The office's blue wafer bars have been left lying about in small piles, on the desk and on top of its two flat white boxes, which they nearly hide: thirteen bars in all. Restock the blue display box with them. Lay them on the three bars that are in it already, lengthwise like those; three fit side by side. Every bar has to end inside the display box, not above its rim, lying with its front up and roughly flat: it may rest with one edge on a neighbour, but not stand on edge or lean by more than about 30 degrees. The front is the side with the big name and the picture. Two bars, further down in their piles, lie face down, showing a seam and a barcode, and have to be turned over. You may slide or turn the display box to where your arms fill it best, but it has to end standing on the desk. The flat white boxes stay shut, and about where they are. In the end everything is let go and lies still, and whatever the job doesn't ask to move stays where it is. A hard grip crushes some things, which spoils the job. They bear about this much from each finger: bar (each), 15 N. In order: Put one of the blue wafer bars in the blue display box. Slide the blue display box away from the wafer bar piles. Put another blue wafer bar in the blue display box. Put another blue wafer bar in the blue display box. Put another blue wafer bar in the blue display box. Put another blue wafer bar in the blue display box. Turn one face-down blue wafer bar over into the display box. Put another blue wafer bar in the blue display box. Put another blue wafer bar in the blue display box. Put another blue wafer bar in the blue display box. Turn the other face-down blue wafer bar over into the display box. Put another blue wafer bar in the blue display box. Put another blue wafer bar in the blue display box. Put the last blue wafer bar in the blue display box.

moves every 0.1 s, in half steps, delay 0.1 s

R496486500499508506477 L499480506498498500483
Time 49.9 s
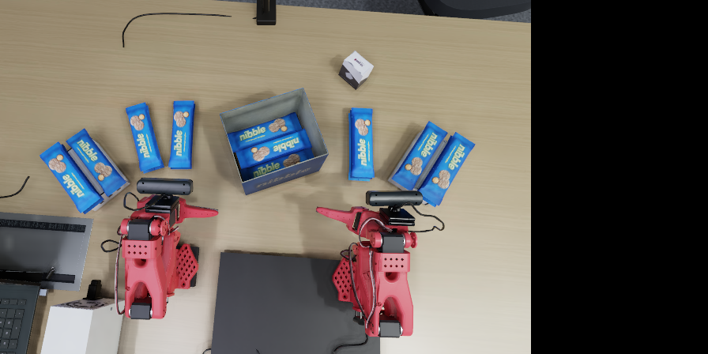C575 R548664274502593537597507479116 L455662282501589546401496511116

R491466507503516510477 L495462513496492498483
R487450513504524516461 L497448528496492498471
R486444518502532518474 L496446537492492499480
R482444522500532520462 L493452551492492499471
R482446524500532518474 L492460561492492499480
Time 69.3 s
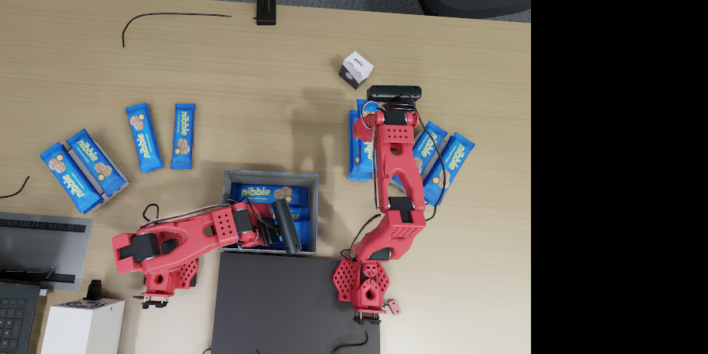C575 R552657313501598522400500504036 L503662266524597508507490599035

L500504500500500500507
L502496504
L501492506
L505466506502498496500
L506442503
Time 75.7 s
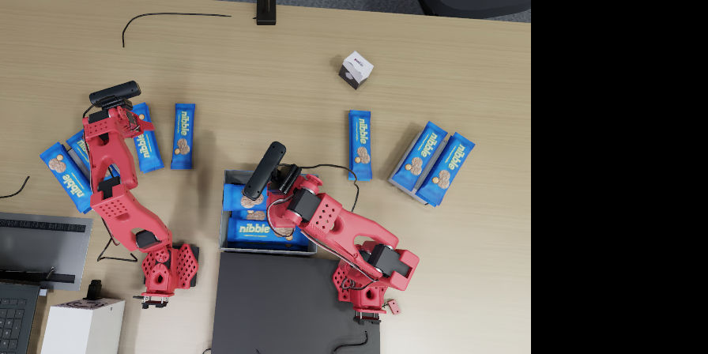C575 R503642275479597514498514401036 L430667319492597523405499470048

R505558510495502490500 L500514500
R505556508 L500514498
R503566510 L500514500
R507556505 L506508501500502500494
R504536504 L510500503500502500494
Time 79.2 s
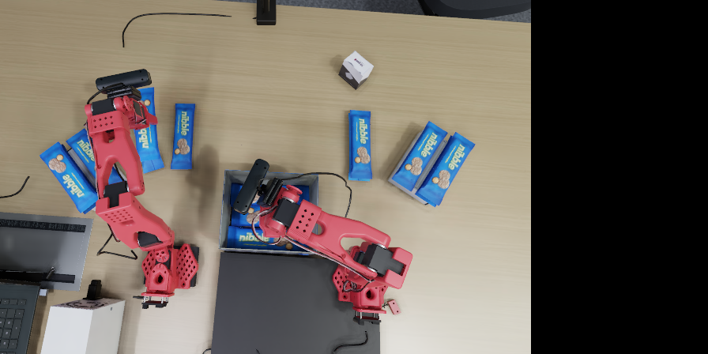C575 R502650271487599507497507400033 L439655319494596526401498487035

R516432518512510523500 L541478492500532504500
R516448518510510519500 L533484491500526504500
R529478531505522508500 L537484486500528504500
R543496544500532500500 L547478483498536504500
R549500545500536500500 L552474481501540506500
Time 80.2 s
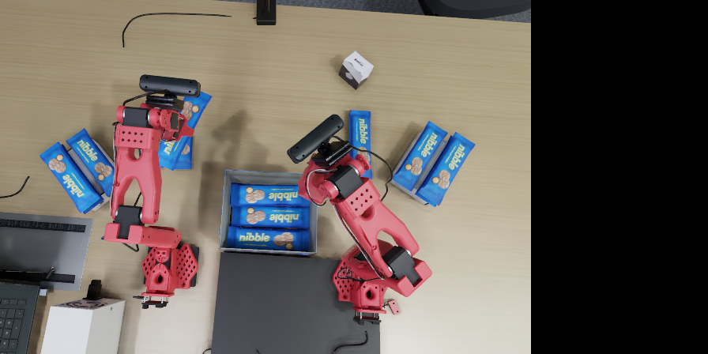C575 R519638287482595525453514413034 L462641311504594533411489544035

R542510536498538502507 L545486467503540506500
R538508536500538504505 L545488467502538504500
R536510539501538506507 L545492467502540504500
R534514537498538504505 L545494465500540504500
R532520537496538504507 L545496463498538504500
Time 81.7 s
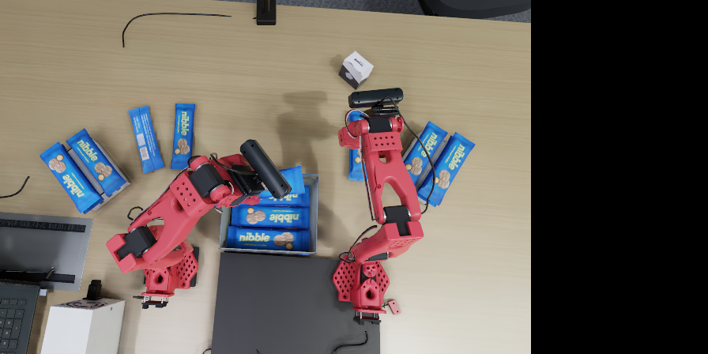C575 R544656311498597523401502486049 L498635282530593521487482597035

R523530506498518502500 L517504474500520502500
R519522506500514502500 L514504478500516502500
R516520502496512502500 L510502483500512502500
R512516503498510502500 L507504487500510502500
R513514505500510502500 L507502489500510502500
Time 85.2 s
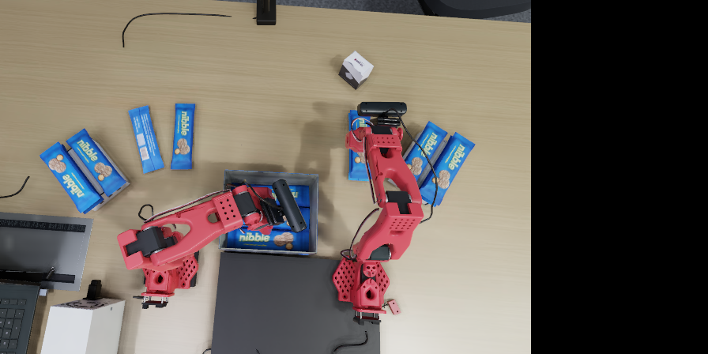C575 R551672313501597522400500505036 L503659273521597510507489599044

R500498500500498500494 L503426508505498489500
R500498500500498500504 L501424508507496487500
L501426508505496487500
L501454508503496492500
R496470504502496500500 L481472528503482494500
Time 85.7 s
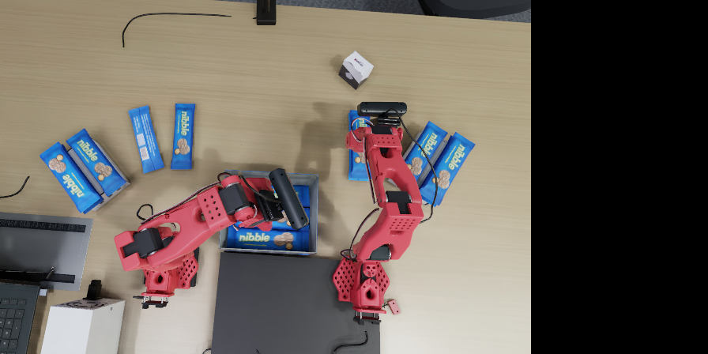C575 R551672313501597522400500504036 L504641274528595513506485599044

R493442507504496500500 L461476548502468498500
R493452511506496499500 L472480537502476496500
R484452504506486497500 L473492531502478498500
R473440491504476496500 L462500538500472502500
R474444497508478497500 L463502534498474502500
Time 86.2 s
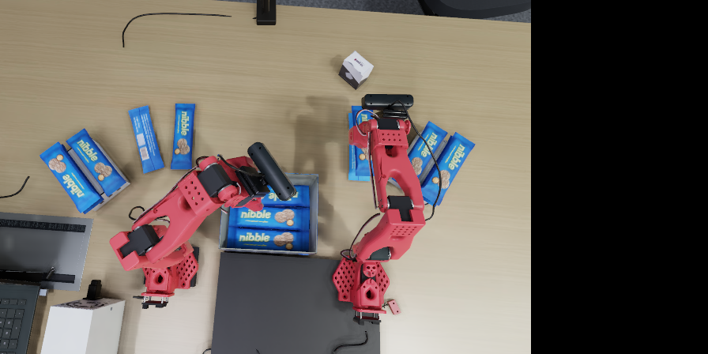C575 R550662312501598521400501498036 L497637283527594520486484598044

R471462489504474496500 L457502532498472502500
R466466479501464494500 L446500542498462500500
R460462478504460496500 L442500542500458500500
R464464478504464496500 L443500536500458498500
R465466475504464496500 L445506536498458498500
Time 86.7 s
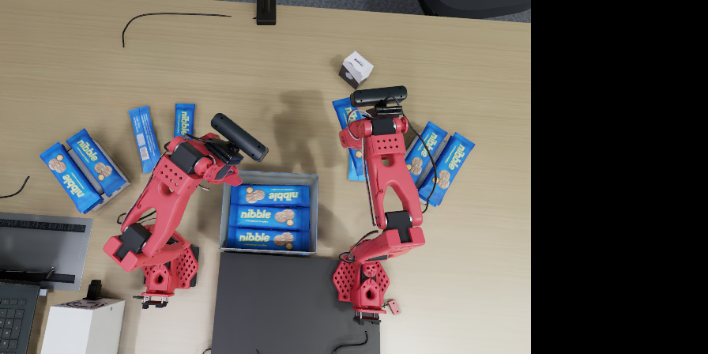C575 R542650309497596526405506470036 L486637293520594527458484589044

R465466473506462495500 L447512535496458500500
R465470469504462496500 L453516535496458498500
R465472469504462496500 L457520534494458497500
R465476469504462496500 L461524536494458497500
R463478468504462496500 L466522540497460494500
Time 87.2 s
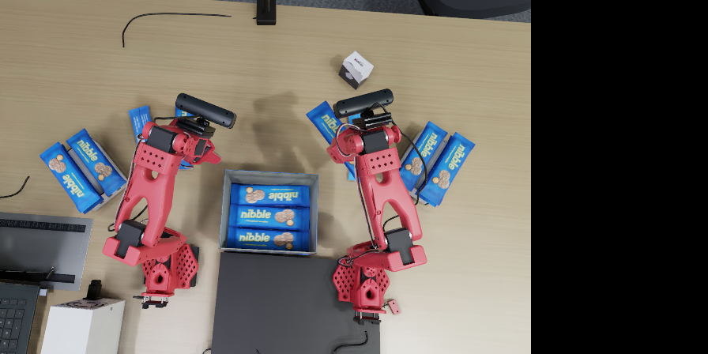C575 R534642302492595529421512440036 L474640303511595530430486570044

R461480468504462498500 L466528540495460494505
R459482468504462498500 L466532538493460495505
R456484466504462498500 L465534534493462495500
R455484468506462499500 L463532534497462494500
R450488465504462500500 L463538532497462494500
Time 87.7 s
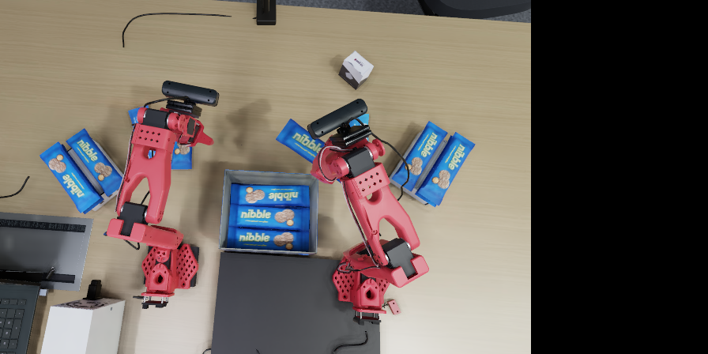C575 R523638294485595528446516417036 L466649312505596527411492544048

R448490463502462500500 L461542528495462494500
R445496457500462500500 L460548522493462495500
R450498461500466500500 L463548516493466495500
R467500475500478500500 L475532509496478496500
R474498479500482500500 L478524504498484498500
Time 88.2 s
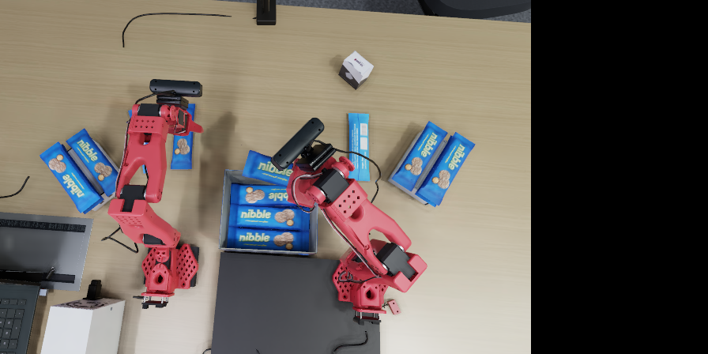C575 R511637284478595522475517405036 L458659319501597526402497518048

R473498475500480500500 L480526502498482498500
R475496474502482502500 L482526500496482498500
R480498480500486502500 L484520500496486498500
R484498485500488500500 L486514499496488498500
R487496487500490502500 L488514499498490498500
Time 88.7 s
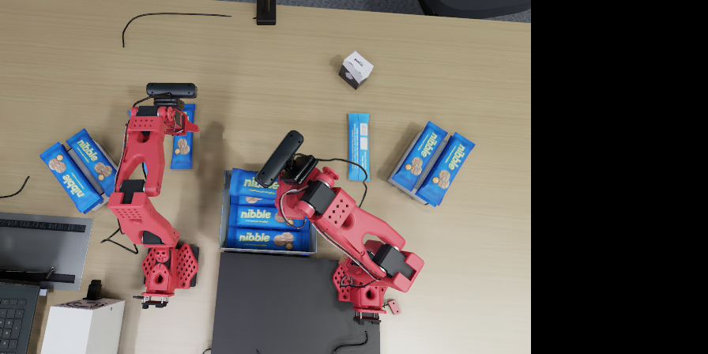C575 R506638279476595519488516402036 L455664320500597525400498509048

R489496487502490502500 L488514499498490498500
R488498485500490502500 L486514497498490498500
R488496485500492502500 L486514497498488498500
R488498485500490500500 L488516497496488498500
R491498493 L490512497496492498500
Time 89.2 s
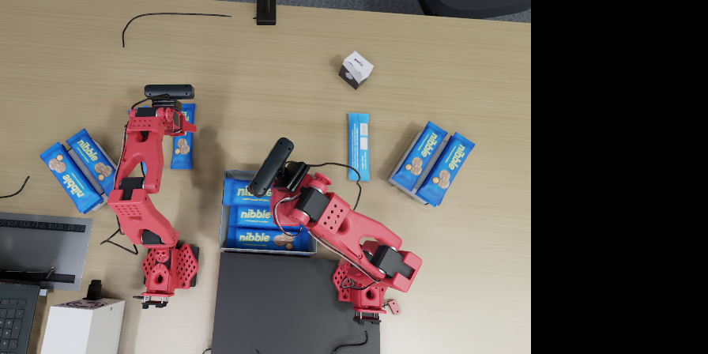C575 R503638276475595517495516401036 L453667321500597525400498505048

R496496496 L492504497498494500500
R498496496 L494502499
R498496498 L494502499
R498496498 L494502499
R498498496 L494502499
L496502498
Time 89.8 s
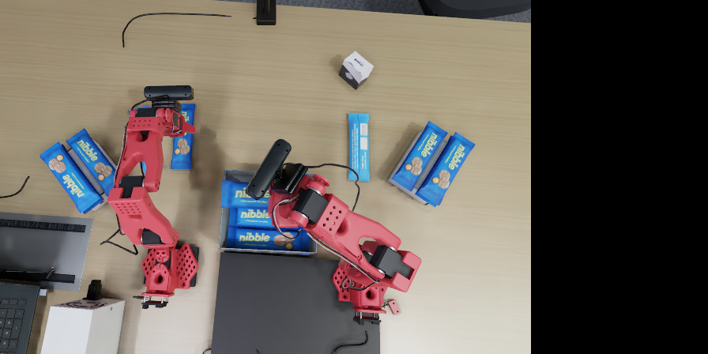C575 R503637275474595517497517401036 L452668321499597524400499503048

hold
hold
hold
R505524506495504492500 L498512498
R509550511490506485500 L500522498
R507570513490506485500 L500522498
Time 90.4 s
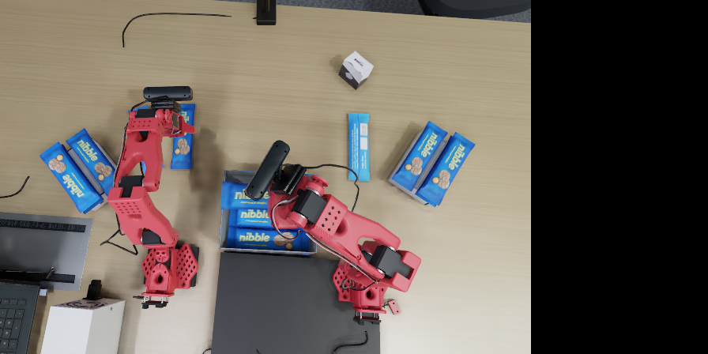C575 R503640275476596515498515401036 L452669321499597524400499502048

R505574514495504488500 L500518500
R505566510495502490500 L500514500
R507556507497502494500 L500514498
R505548508 L500514500
R507538505 L506510497500502500494
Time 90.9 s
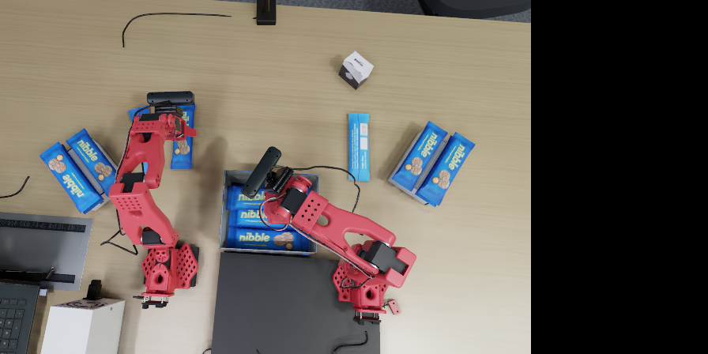C575 R503655277483598512497512401036 L452674321499597524400499501048

R504526504 L510502499500502500494
R502514502500500500514 L510498501500502500488
R502508500500500500506 L510498501502502500488
R500500500 L508498501502502500488
R498492498500502502500 L506496501502502500488
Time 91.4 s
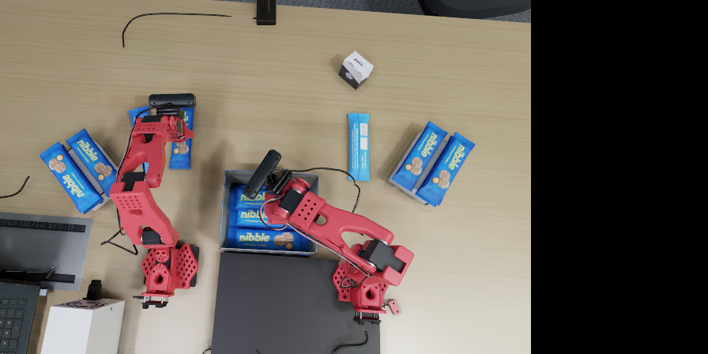C575 R503659278483598512497512401043 L452675320499597524400499500036

R498466500502502504500 L506498501500502500494
R500446500 L506500499500502500494
R498430502505502510500 L504498500500502500494
R500430500507502511500 L502498500500502500504
R500428498507502513500
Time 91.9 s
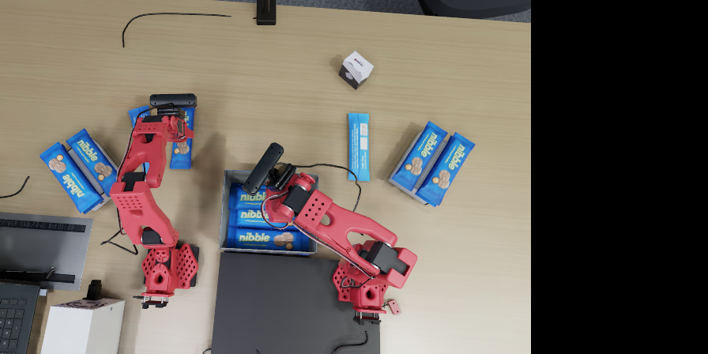C575 R503648278481597513497513401042 L452675321499597524400499501035

R498458498505502510500
R520474516505516506500 L502474504
R546476534502530504500 L503450506502502500500
R537480530503526506500 L501454510506502501500
R534494523500522500500 L509448505508510501500
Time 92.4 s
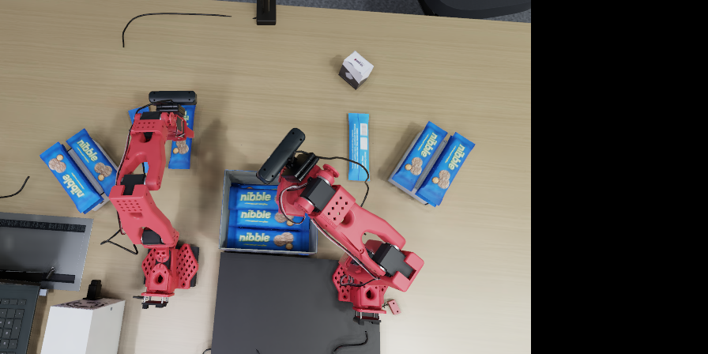C575 R507638281477595520486517402042 L453670320500598521400499502035

R543502524498528498500 L520436496506520503500
R545504524498528498500 L520432500510522503500
R547506525498530500500 L525442493510526503500
R554508533500536500500 L535440486511532505500
R552510535500540504500 L536442480511536505500
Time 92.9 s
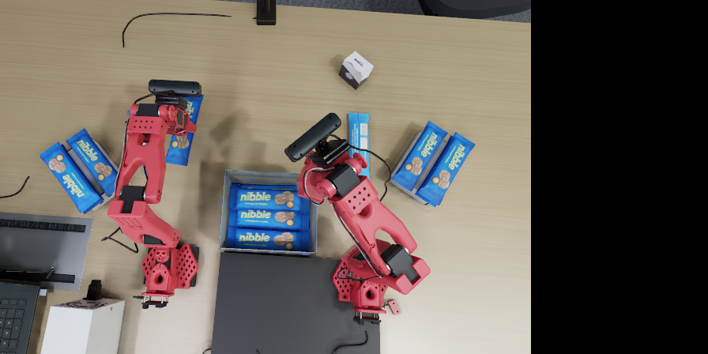C575 R518637288482595525463517409042 L459657317502597525402497519035

R546512534500540504500 L532442477513536505500
R540518534500538504500 L531446471511536505500
R536524537501538506500 L531450469511536505500
R532528537499538506505 L533454469510536503500
R530530537499538506505 L535460468510534503500
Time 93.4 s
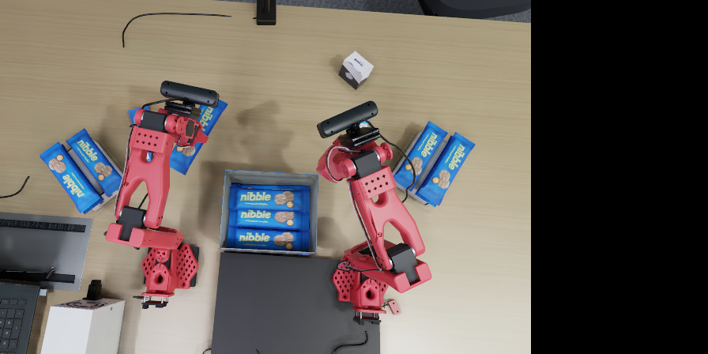C575 R528640297487594532434516427042 L468644309507595530414491550035

R528530537503536508506 L537466466510536501500
R526532536503536510500 L539470466508536501500
R527534533501536508500 L541476466506536501500
R531534531501534508500 L541478466508536499500
R531534529503534508500 L543484464508538499500
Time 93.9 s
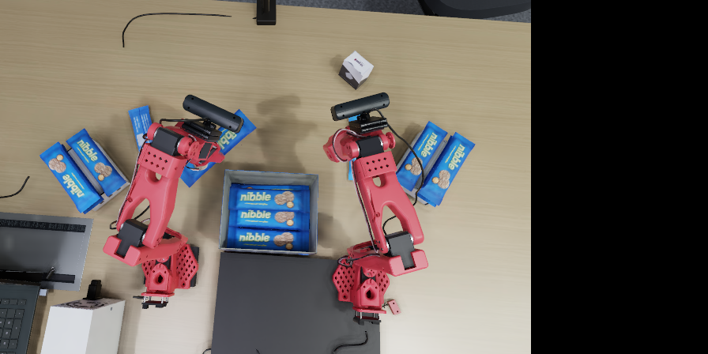C575 R534647307491592539413512452048 L479638300515594530434487574035

R531536525503534508500 L544488461506538499500
R532538523503532508500 L544494459502536500500
R536540522503532508500 L544496457500536500500
R536542518501532508500 L542496454502536500500
R533544513501530508500 L539498452500536500500
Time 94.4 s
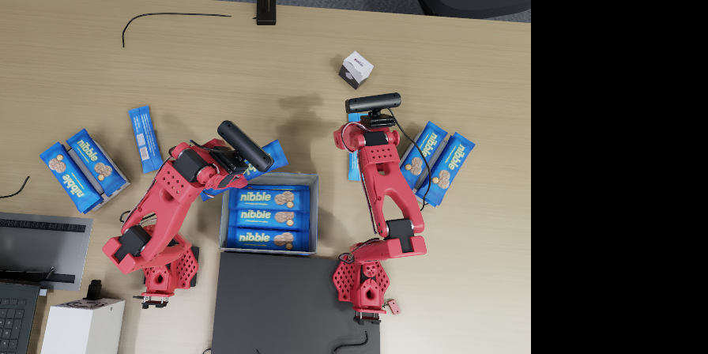C575 R542655315495589545403506478048 L491636288525593525463485592035

R531542511503528508500 L537498450502536500500
R529540507501524506500 L529498453500532500500
R520528502500516504500 L517498470500520500500
R514520499500512504500 L512498477502518500500
R512518499500510502500 L514498475502518500500
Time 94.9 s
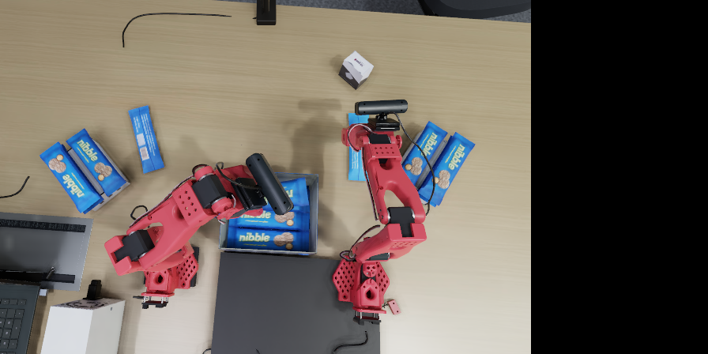C575 R548663318499588548400501496048 L499636277531594518488485598035

R512516499500508502500 L512498475502516500500
R510514497498508502500 L510498481502514498500
R508514497498506502500 L507498485502510498500
R510512497500506502500 L505498487500508500500
R510512497500506502500 L505496487500508500500
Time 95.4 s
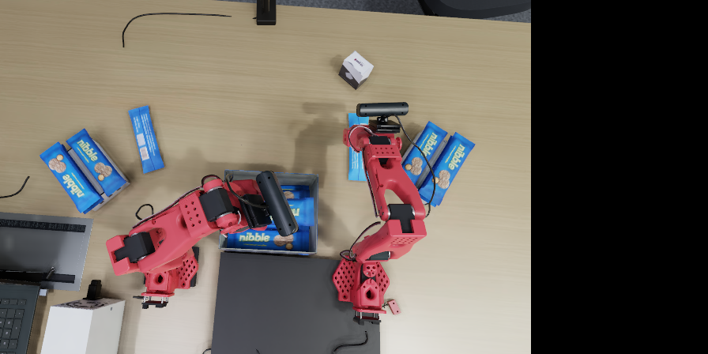C575 R549665319500587549400500500048 L501636271532594514500485599035

R510514495498508502500 L505496487502510498500
R510514495498508502500 L505498487502510498500
R508512497 L503498492500506500500
R506508497 L502496496
R506506495 L502496500
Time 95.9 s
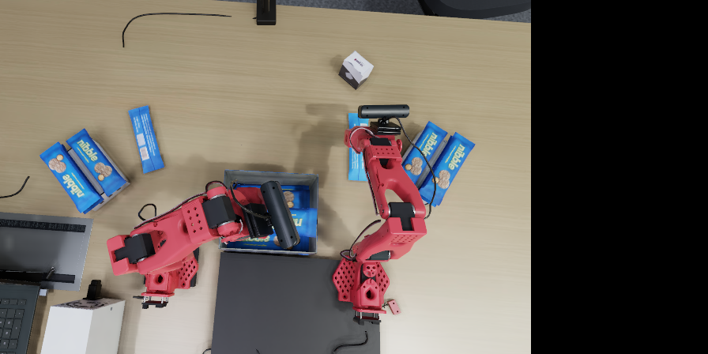C575 R550667319501587549400499503048 L502636268532594512506485599035

R506506495
R506506497
R504504498 L502496502
R502504498
R502504498
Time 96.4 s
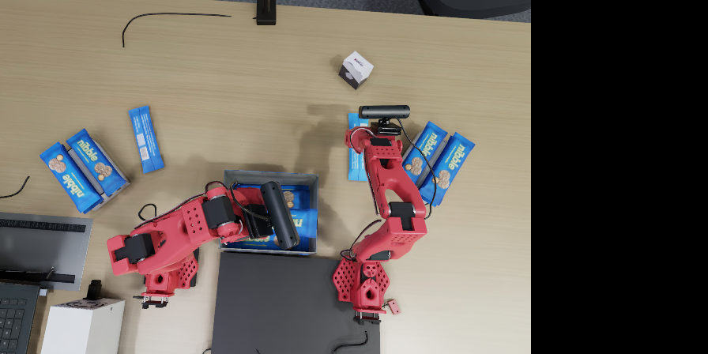C575 R551667319501587549400499504048 L502636268533594512506485599035

hold
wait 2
R502512500 L502522500497498506500
R502522500 L504546500491494515500
R500524498 L500566496492494517500
R500518498 L497572492493496515500
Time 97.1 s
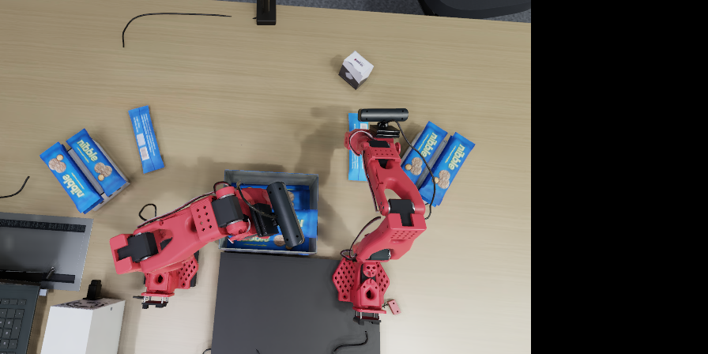C575 R551671318501587549400499505048 L503641268528596510507488599035

R498516498 L495572490493498513500
R498514500 L497562490497498506500
R500514500 L495558490496498504500
R502508500500498498494 L495540492
R504502500500498498494 L495528494
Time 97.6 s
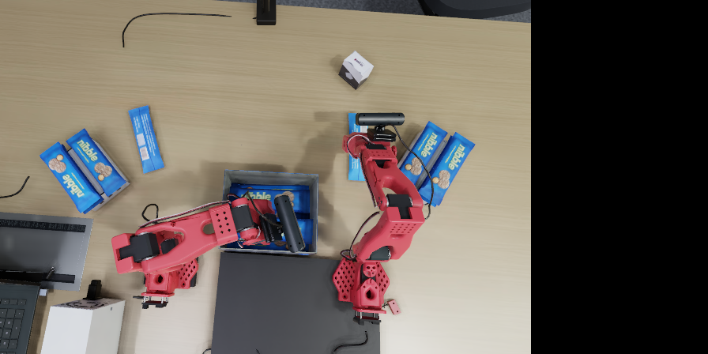C575 R551674318501587549400499505048 L503657267522597507507491599035

R504500500500498498488 L498514498498496500514
R504500500500498498488 L496508500498498502506
R502502500500498498488 L498500502
R502500500500498498488 L498496504500498500500
R500500500500498498494 L498480504
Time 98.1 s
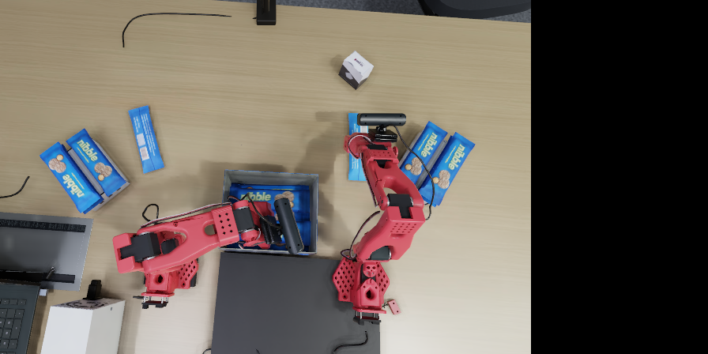C575 R552674318502587549400499505036 L503659266521597507507491599042

R500500500500498498494 L498466502
R500500500500498500494 L502478504500498500494
R500500500500498498504 L501494506500498502494
R500472504 L499500508499498506488
R499444508502500500500 L499502512497496510488
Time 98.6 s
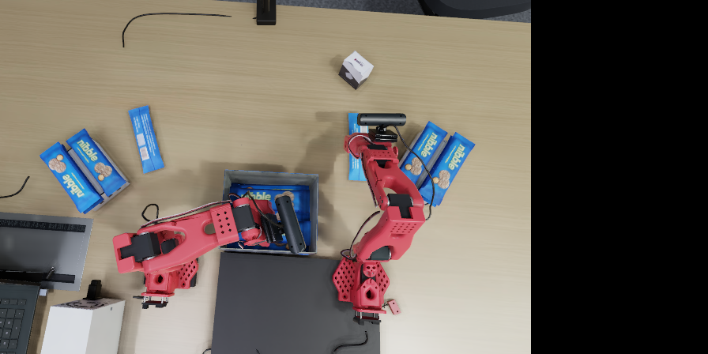C575 R552674318502588548400499505036 L503655266519598506507492599036

R499438506 L497500514497496510488
R499440508508498499500 L499500512497498510488
R498468504 L499504510497498510488
R499484506 L499506510497498508489
R498492504 L497514506498498504491
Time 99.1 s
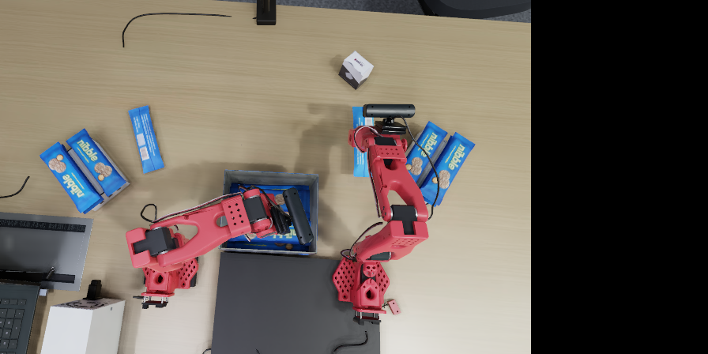C575 R552665318502588548400500504036 L503656268509599504507496600015

R498492504 L496522504500498502492
R498490504 L496522502
R498490504 L494522503
R498494502 L497514510500498502520
R498496502 L498504520500498502521
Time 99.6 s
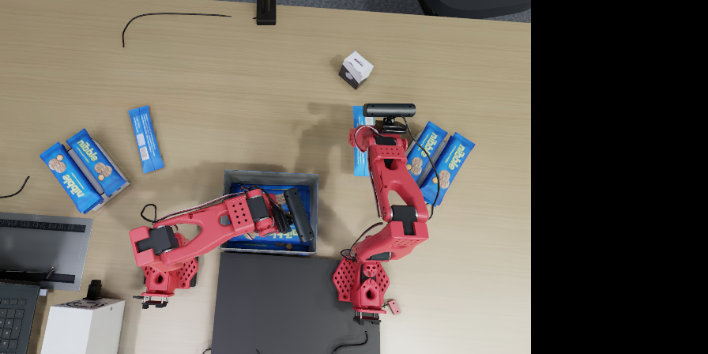C575 R552665318502588548400500504036 L503659269509599504507496600004

L498500522500498502526
L500498522500498500515
L499472514502498496508
L501444508503498494500
L505430508508498483500
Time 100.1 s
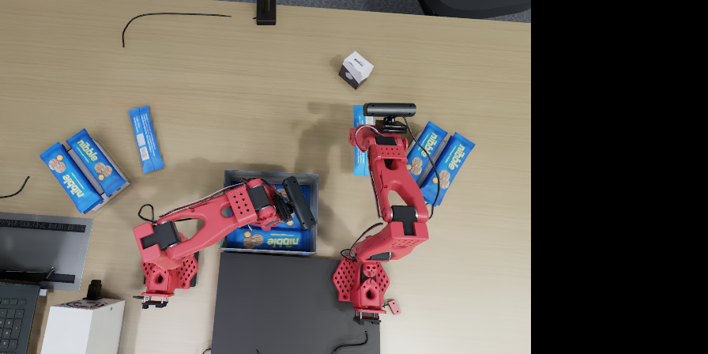C575 R552664318502587549400500504036 L503657273508600504507496600032

L505426508512500475500
L503440506512500477500
R488482501506502503500 L502452500510494475500
R478466502515504507500 L499454494507486469500
R472452503521504510500 L497462492505482469506
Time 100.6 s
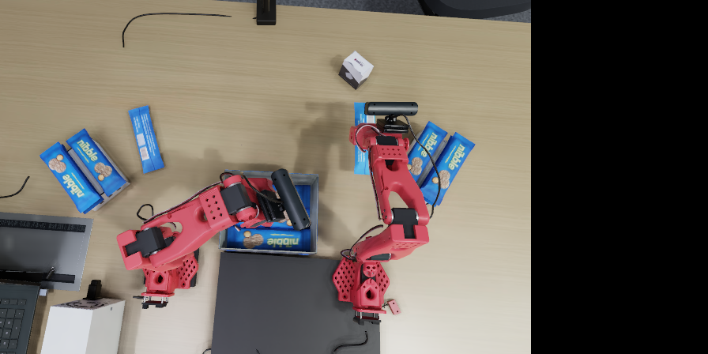C575 R551661319502585553400498505036 L504640273529595513504485599032

R466446503523502512500 L495476492501484474506
R476458500519502510500 L497486494500488482500
R475460494519502512500 L497486494498486480506
R471450491522502516500 L497484490497482474505
R475460494517500512500 L497490492496488482500
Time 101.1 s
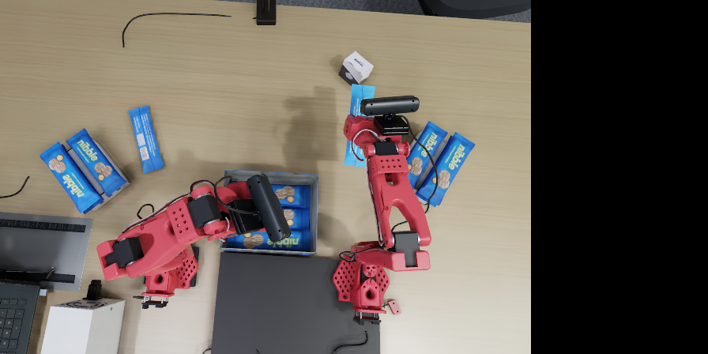C575 R545646320495571570401487506036 L503633272548586520487484598040

R477462490517500512500 L497494494496488482506
R472450485522500518500 L495490492493484475506
R479462488518500514500 L495494492496488482500
R480468484516500515500 L497496492494488481506
R474454479520498520500 L497490492491484473505
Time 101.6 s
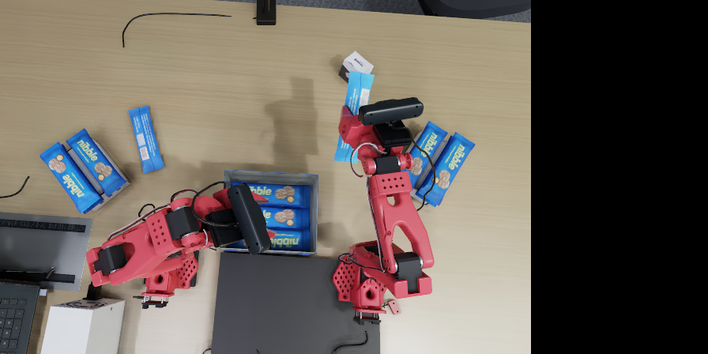C575 R539633317488556582403475503036 L502630270561576524474491596048

R478464486516498515500 L495496494494490482500
R482470482514498515500 L495496494492490481500
R477456472520496522500 L497492490489486471500
R484470482516496515500 L497498492492492483500
R486476479512496517500 L497498494490492483500
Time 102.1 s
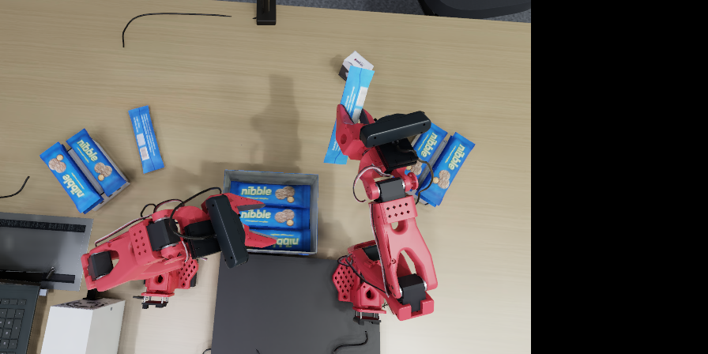C575 R534621311479537590408460495036 L502627268573563526463504593051

R481460468519494524500 L497492494487488471500
R478452460523490528500 L499490492487488469500
R480460460521490528500 L499492492483490470500
R476464458517486528500 L499490494483490468500
R473468456515482529500 L501490494483492470500
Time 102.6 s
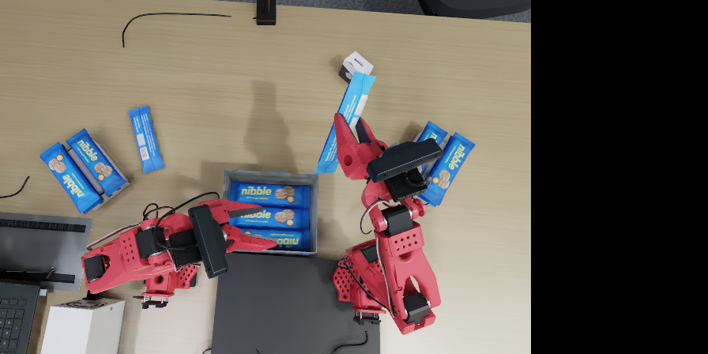C575 R529610302466514593420443480036 L501624267585545528459524588051

R470474457511478527500 L501488494481494470500
R468478457509474525500 L499484494481494468500
R466482457504472524500 L501484494481496470500
R464486457502470522500 L501484494481498470500
R462492458500468518500 L501482494479498470500
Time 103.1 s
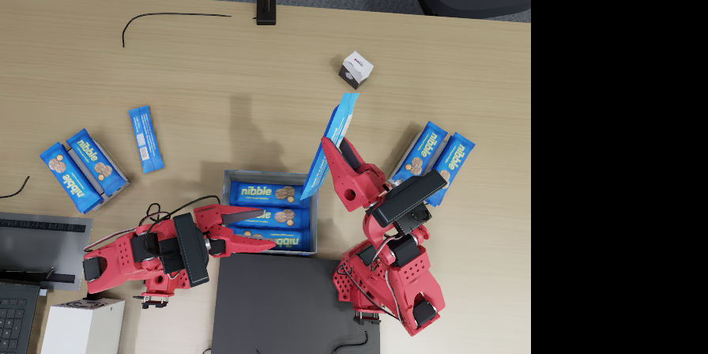C575 R521602290446495584442430459036 L501619265594522527465549580051

R462492460498468518500 L501480494479500470500
R464494459496466517500 L499476494479500470500
R465496455495466515500 L499476494479502470500
R469496455493466515500 L497474494479502470500
R474496460493470513500 L498476496479504474500
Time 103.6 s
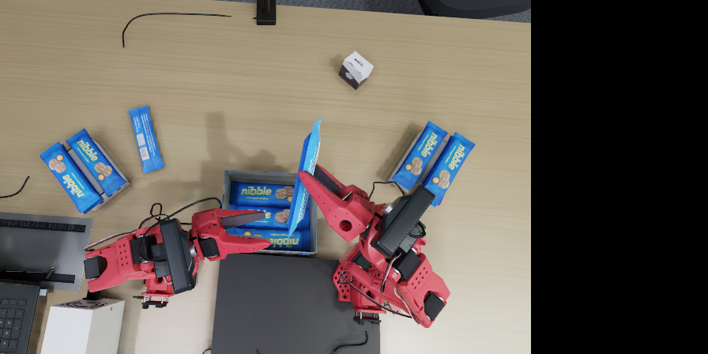C575 R513599278425487564467422446036 L501612264597500525483571569051

R483498474495480509500 L500484498486502481500
R488500477495484507500 L500488496488504485500
R488498477495482507500 L498488496488504485500
R488500479495484507500 L498488496491504487500
R490502483496488504500 L498492498491504491500
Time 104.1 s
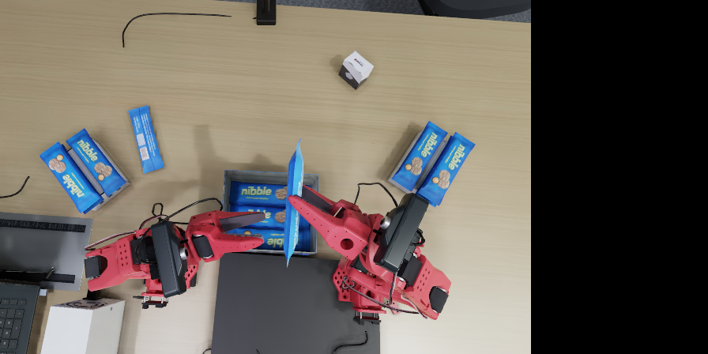C575 R509598270415483550483419445036 L500607263596486523497579561051

R491502489496490504500 L498492498491502491500
R493502489496490504500 L500492498493504491500
R493500487496490504500 L500492498493504491500
R493500487494490505500 L498494498491504493500
R493502489496492502500 L500496498493504495500
